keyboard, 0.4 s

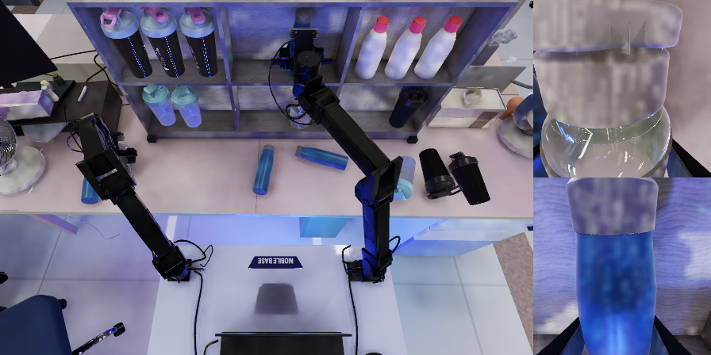R 95 545 733, 1 1 100, 100 0 -1, 52. L -561 907 528, -14 99 -3, 97 15 19, 86. Camera 952, 0 88 47, 100 1 0

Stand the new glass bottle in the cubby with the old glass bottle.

R> z13 L> d1 f1 x39
